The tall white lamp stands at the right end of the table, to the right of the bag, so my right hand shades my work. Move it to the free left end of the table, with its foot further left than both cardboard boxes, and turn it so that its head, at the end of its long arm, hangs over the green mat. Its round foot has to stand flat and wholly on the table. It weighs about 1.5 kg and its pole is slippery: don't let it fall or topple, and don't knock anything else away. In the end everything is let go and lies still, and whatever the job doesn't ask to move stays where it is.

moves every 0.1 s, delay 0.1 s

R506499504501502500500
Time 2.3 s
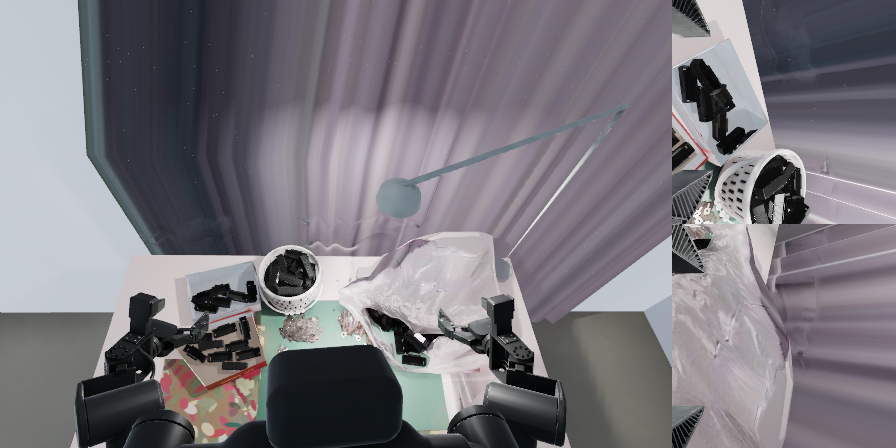C555 R584724353481555581597496525108e578716229 L420727349522556580597500474108e426718228

R513499508501504501500
R529498518503509501500
R541496526504513501500
R546495530506516502500e498509528
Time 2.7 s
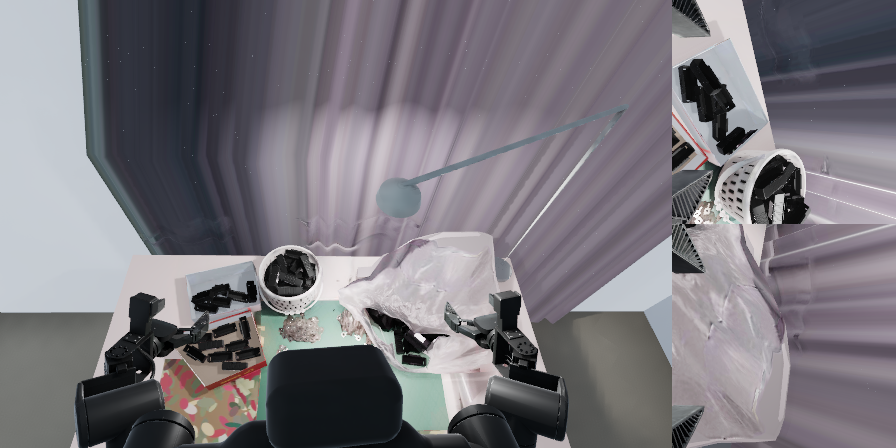C555 R592724358487553584598497517108e577718233 L420727349522556580597500474108e426718228

R547495531507517502500e497508529
R546496529506517501500
R542496528506517501500
R537496527507518501500
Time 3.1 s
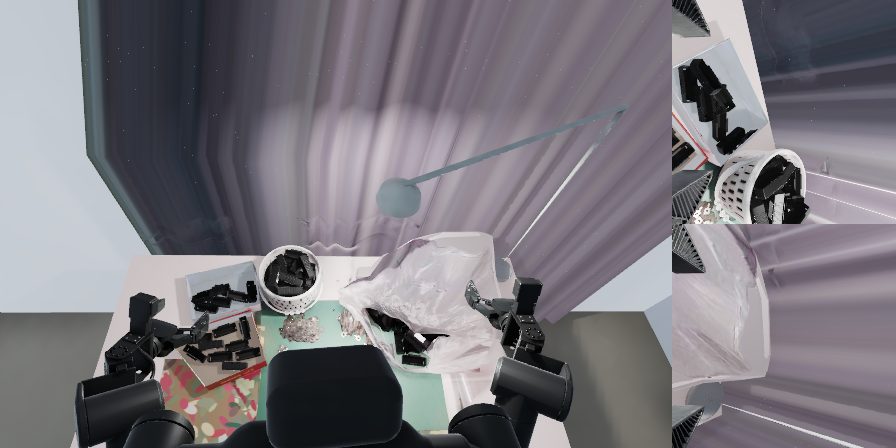C555 R613722371511544589599497489108e574721246 L420727349522556580597500474108e426718228

R532497525507517501500
R527498523507517500500e490503520
R525498520506517499500e494501516
R519501515505514499500
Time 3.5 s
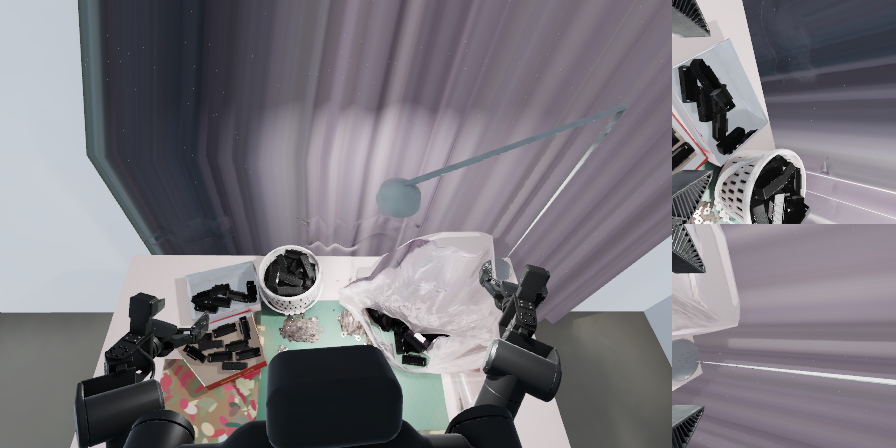C555 R627721379535536587593498463108e568723255 L420727349522556580597500474108e426718228

R513499514505513499500
R507502509503509500500
R501501507502504501500e507499500
R501501503e512499495
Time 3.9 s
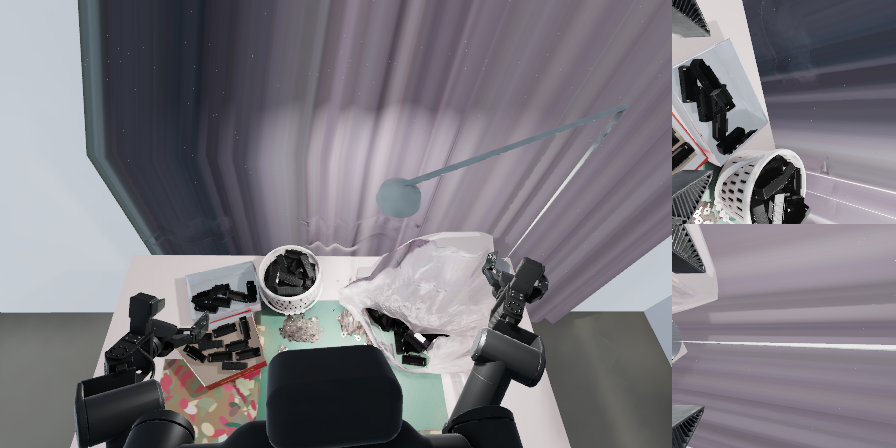C555 R630720383547531583587501451108e565724259 L420727349522556580597500474108e426718228

hold
hold
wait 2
R503501505503500498500
R506501510505500497500
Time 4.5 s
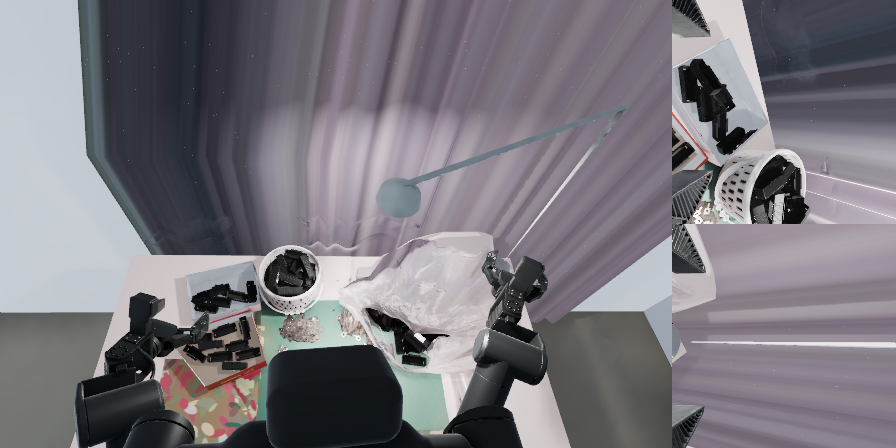C555 R631720384547530583587500451108e567723259 L420727349522556580597500474108e426718228

R513506522508500495500
R519506534513500493500e523496506
R523509543512500493500e531492519
R527509545510500492500
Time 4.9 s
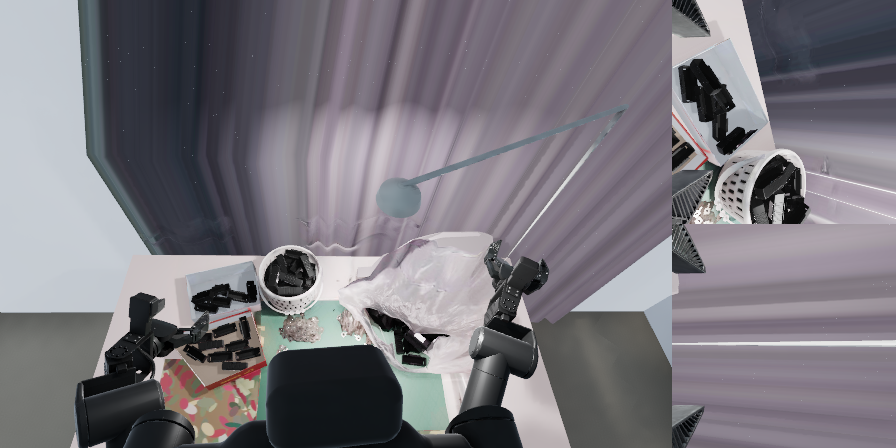C555 R637720394549513586587501450108e571722261 L420727349522556580597500474108e426718228

R523504542507500495500
R518503535504500498500e521487534
R512497524e520488522
R508499516
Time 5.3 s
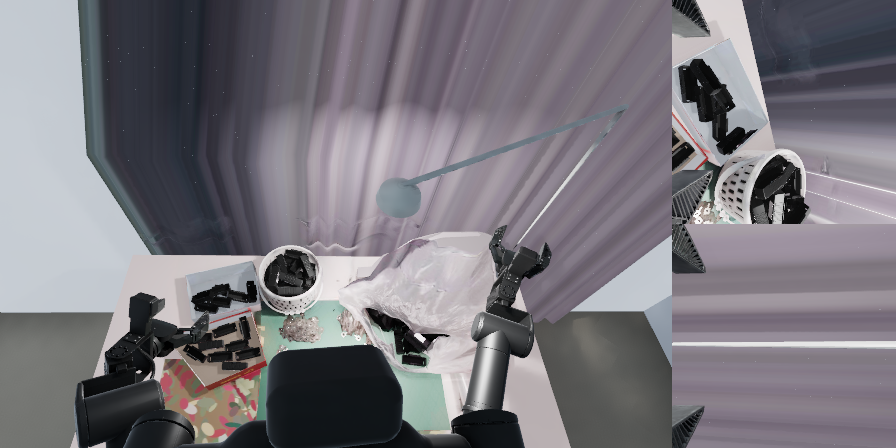C555 R646722410550501587587500450108e580718274 L420727349522556580597500474108e426718228

R503500508
R501499503
hold
hold
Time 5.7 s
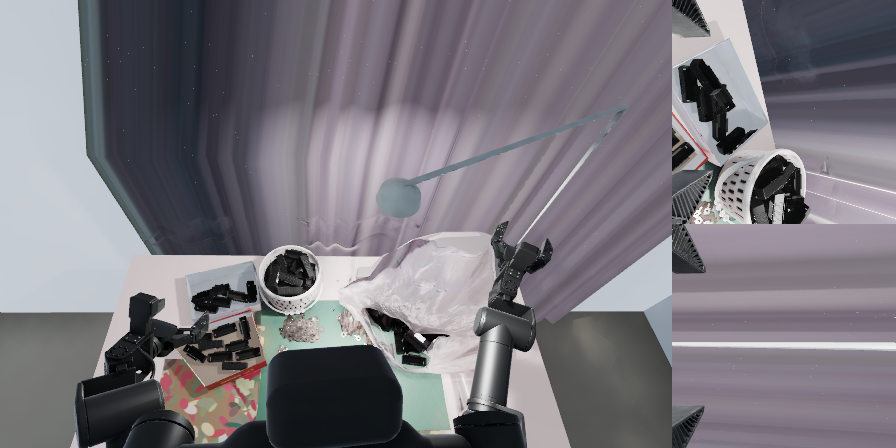C555 R647723412550502587587500450108e582717276 L420727349522556580597500474108e426718228

hold
R500499501500500500460
R500499500500500500460
R500500500500500500460
R500500500500500500460
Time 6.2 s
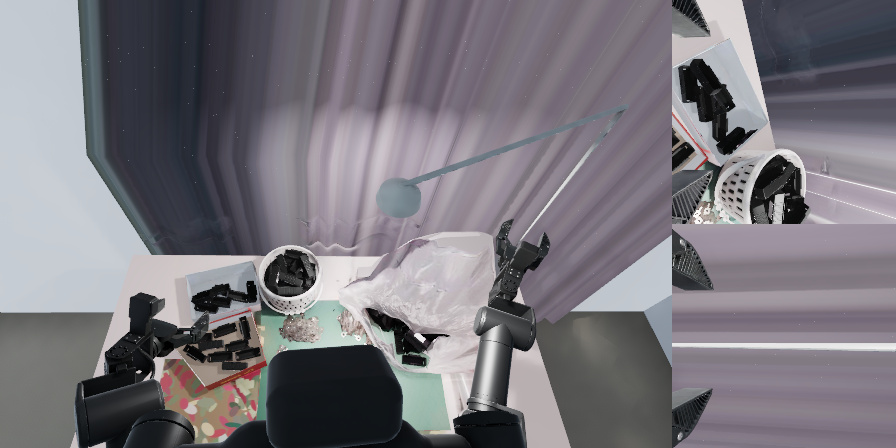C555 R647722412550501587587500450071e582717276 L420727349522556580597500474108e426718228

R500500500500500500460
R500500500500500500460
R500500500500500500460
R500500500500500500465
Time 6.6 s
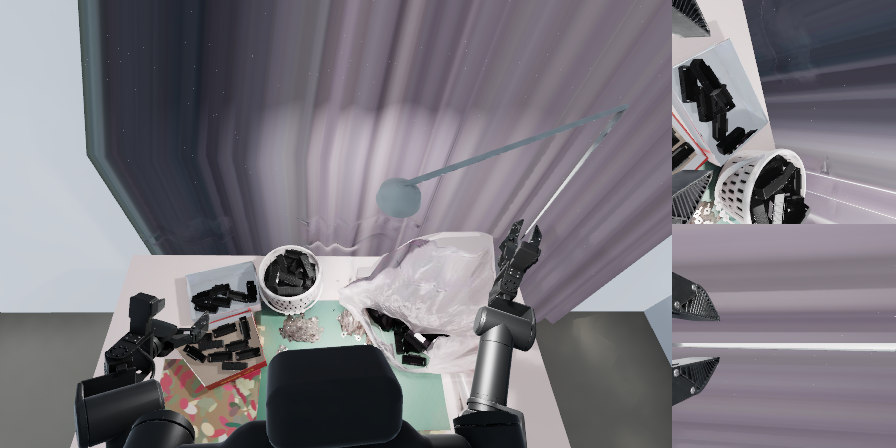C555 R647722412550501587587500450023e582717276 L420727349522556580597500474108e426718228

R500500500500500500478
R500500500500500500489
R500500500500500500489
R500500500500500500489
R500497500
R500493500
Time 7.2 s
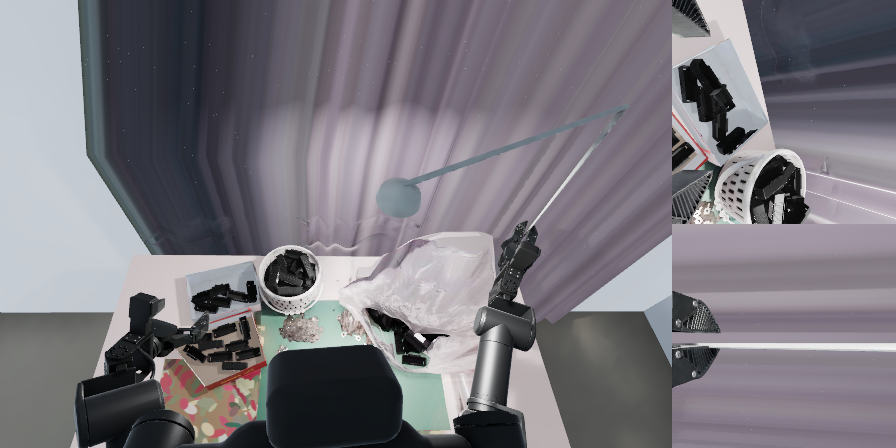C555 R647722412550502587587500450012e582717276 L420727349522556580597500474108e426718228

R500486500
R500478500
R501469500e513496495
R502460500503500499490e516495496
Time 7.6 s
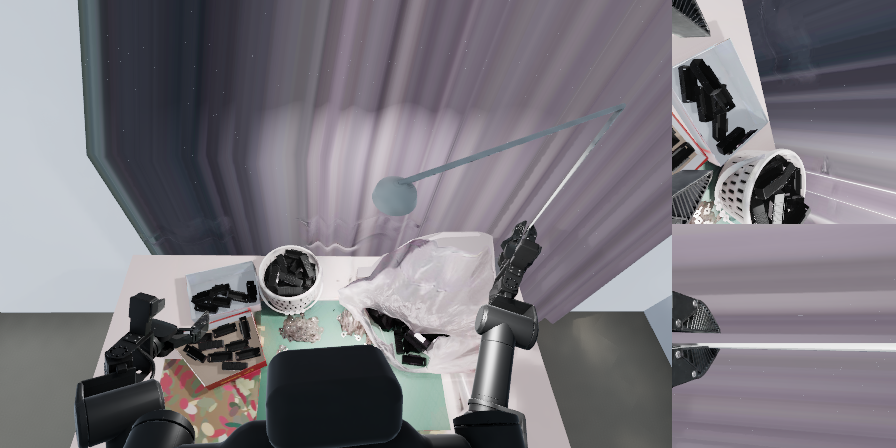C555 R646722411550507586587501450012e583716275 L420727349522556580597500474108e426718228

R502456502504500497490
R502455503506500497490
R502464502506500497490
R503471502505500498490
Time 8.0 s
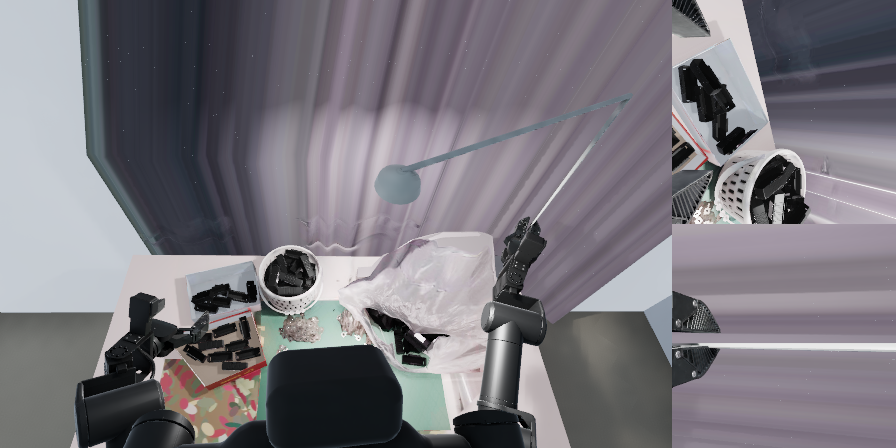C555 R646716411549507587587499451012e586716274 L420727349522556580597500474108e426718228

R504473501505500498490
R504473501505501498490
R504472501506501497490
R504473501505501497490
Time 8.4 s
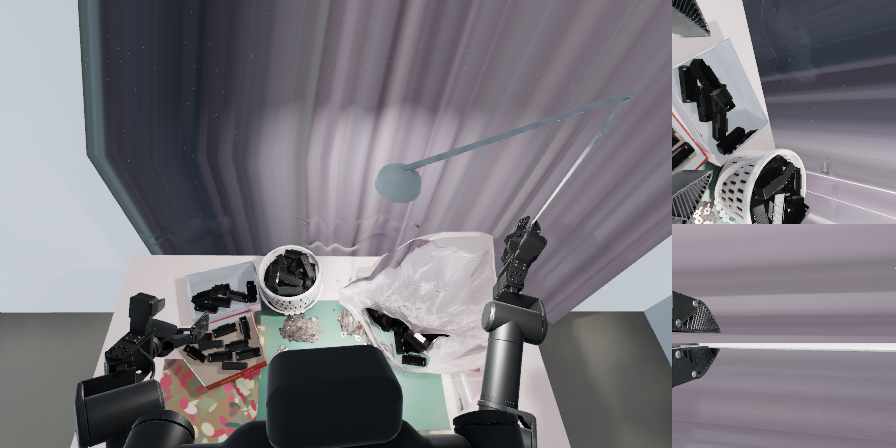C555 R646716411549507587587499451012e586716274 L420727349522556580597500474108e426718228

R503478501504500498490
R502487501
R501496500
hold
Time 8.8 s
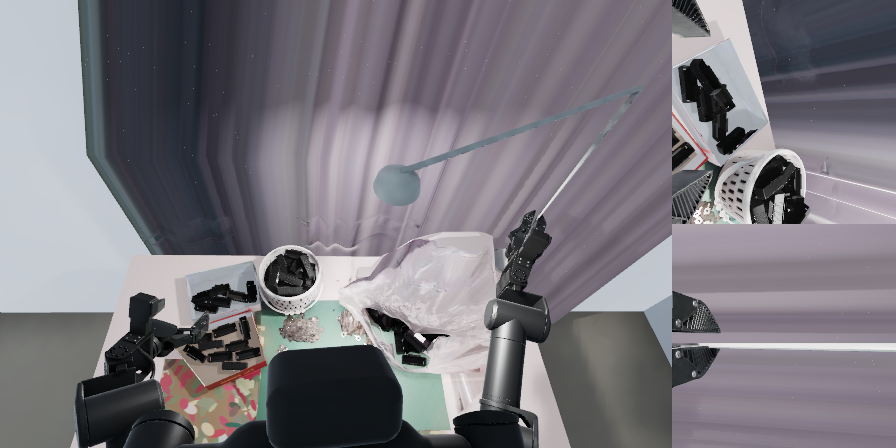C555 R647710412550503587587499450012e587715275 L420727349522556580597500474108e426718228

hold
R499496500
R499492500
R500481500
R501473500
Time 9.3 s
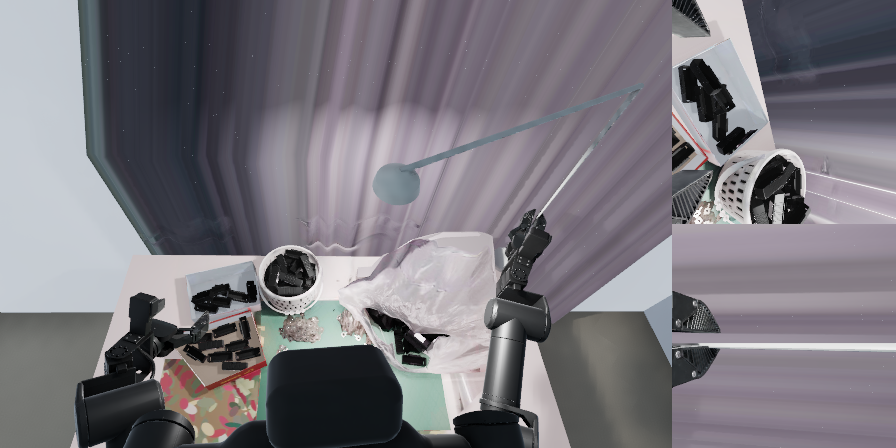C555 R646708412549504587587499451012e588715275 L420727349522556580597500474108e426718228

R502458499
R502449499 Le493497497
R501441499 Le492496497
R501438499 L497500499
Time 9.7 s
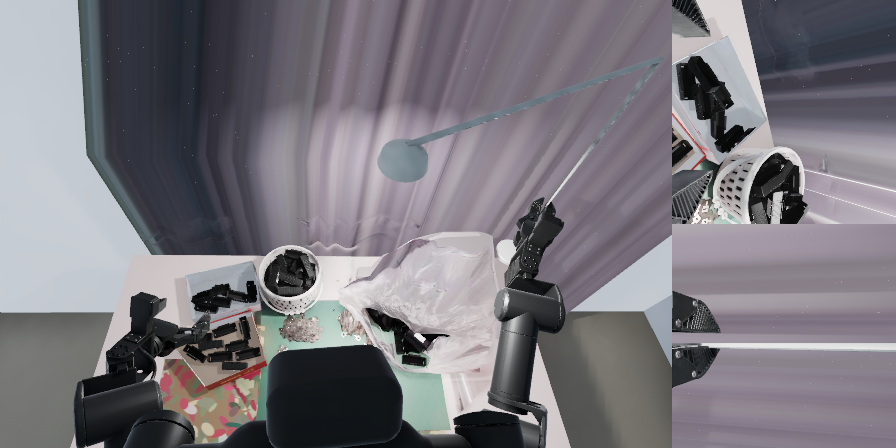C555 R647691412549504587587499451012e591712278 L420727349522556580597500474108e426718227

R491439497502497500490 L501498503501500500500
R482441495502495500490 L504495506503501499500
R464459494501492500490 L508489514507503498500
R452475493500489499490 L511485520509504496500
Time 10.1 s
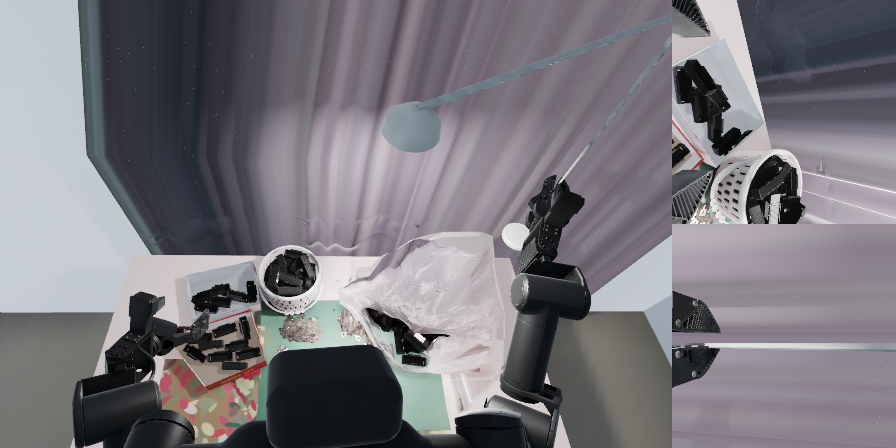C555 R639669410544502590590500456012e594709281 L421724351523552582596500472108e426718228

R443491494500487500490 L516478526512505495500e498502507
R442500494499487500490e488510493 L520471531515506495500e495502510
R441503495499487500490 L520468530514506495500
R439504496499487501490 L524467529513506494500
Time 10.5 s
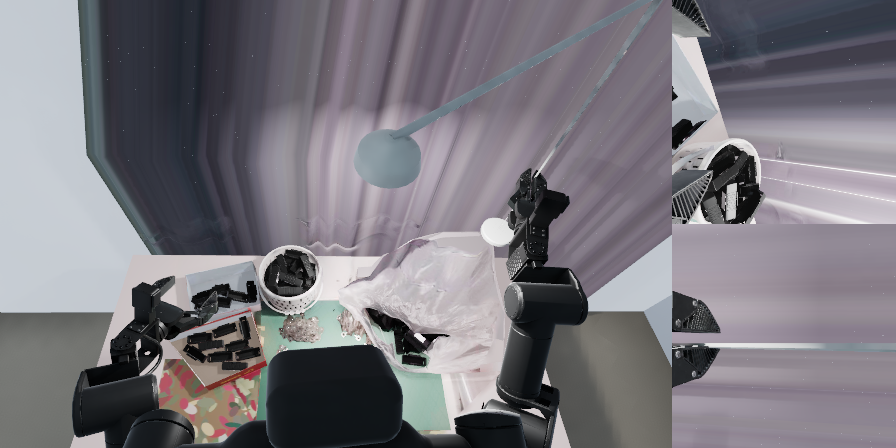C555 R617665408527502596596499473012e592711279 L428714362533535588593500464108e426719232

R438504496499487501490 L527464527513506494500
R439506495499487501490 L529463525512506494500e490502520
R439506495499486500490 L529462523511506494500e486500520
R439506496498486500490 L528463520509506495500
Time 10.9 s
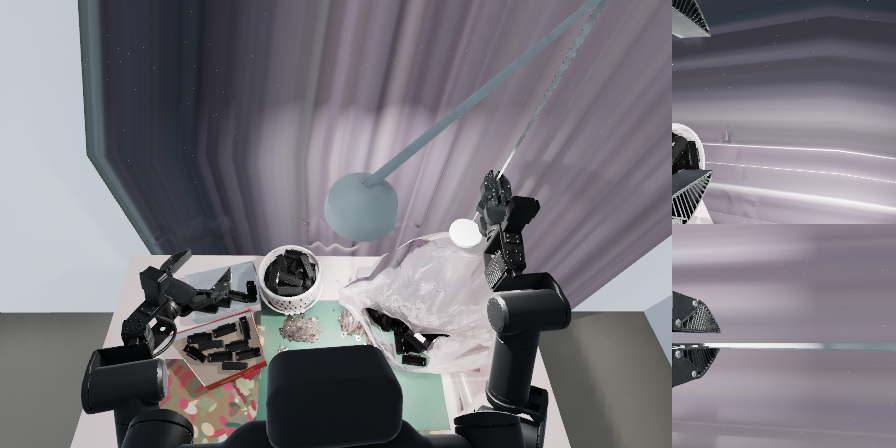C555 R593665406509501600600500491012e589713278 L439700373543517589590501456108e426721241

R439507496498486500490 L531463518508506495500
R438506495499486501490 L532461517508505495500
R438504495499486501490 L534462515507505495500e491498528
R438505495499486501490 L535462514506505495500e488496529
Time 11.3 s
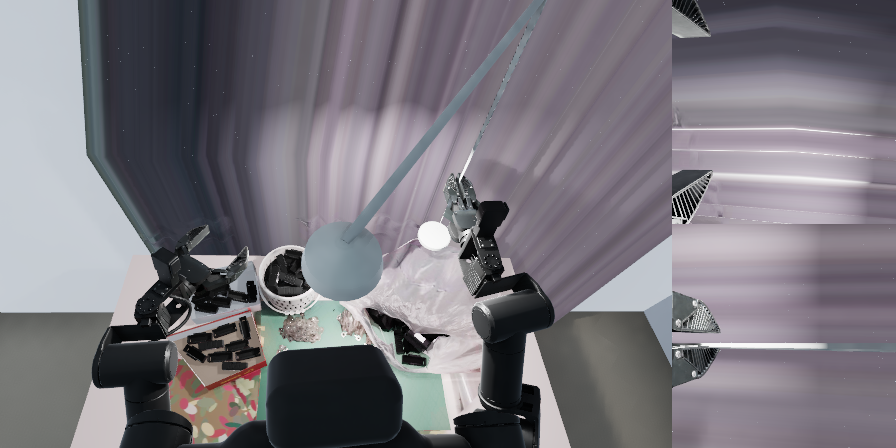C555 R569666403490502599599499510012e587714278 L452685379550504586586500450108e425722252

R438505495499486501490 L534465512504505497500
R438503495499486501490 L536464511504505497500
R437502494500485501490 L537462509504505497500
R438501494500485501490 L538463508503505497500
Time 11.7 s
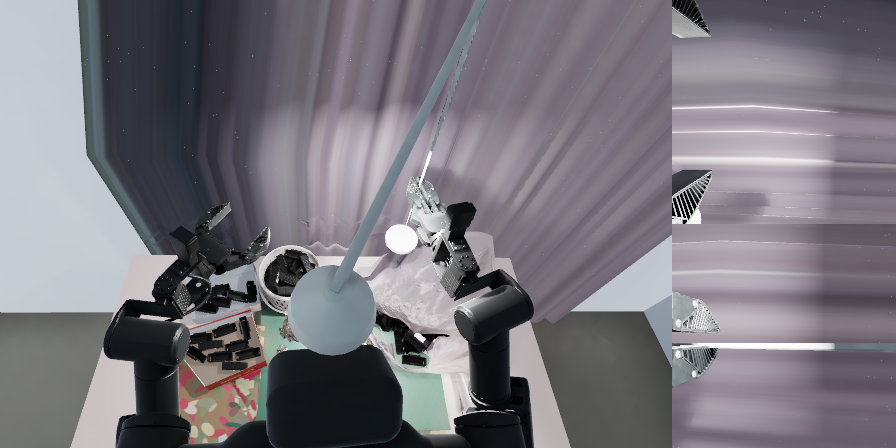C555 R546666401471503596596499529012e585714280 L465672384556498583583501444108e425720266

R438503494499485501490 L539464507502504497500e499490537
R439502495499485501490 L540465507502504497500e499488537
R438502494499485501490 L540470507501504499500
R438501494499485501490 L542471507501504499500
